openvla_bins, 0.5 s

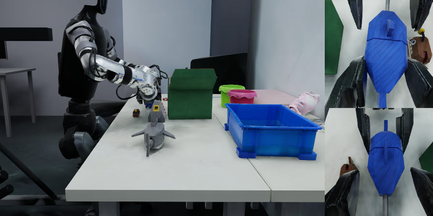R -50 -22 1144, 0 37 93, 100 2 -1, 61. L -45 -18 1194, 0 73 -68, -100 0 -1, 41. Camera 272, 0 -98 -20

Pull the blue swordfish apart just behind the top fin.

128 132 137 128 130 129 196 128 128 128 128 128 128 89
